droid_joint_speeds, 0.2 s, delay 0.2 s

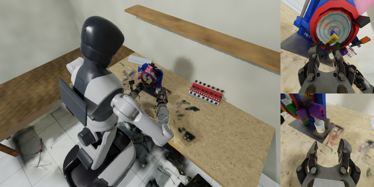R joints -56 -35 26 -87 -37 -1 -11, 495 -189 91, 77 55 -32, 58 -82 0, 69. L joints 76 -92 -41 -70 24 20 54, 472 32 133, 99 10 3, 6 -72 70, 31. Camera -269 -590 1164, 47 43 -77, 67 -74 0

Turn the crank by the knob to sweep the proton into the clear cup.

[0.00, 0.00, 0.00, 0.00, 0.00, 0.00, 0.00, 0.42, 0.15, 0.04, 0.05, -0.13, 0.05, 0.03, 0.08, 0.73]
